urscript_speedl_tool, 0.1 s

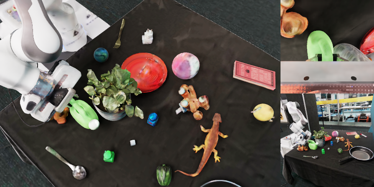R -241 653 301, 54 84 -3, 58 -34 74, 20. Camera 758, 0 89 45, 100 0 0

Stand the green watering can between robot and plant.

speedl(in_tool([-0.001, 0.001, -0.010, 0.00, 0.00, 0.00]), a=5)
rq_move(255)
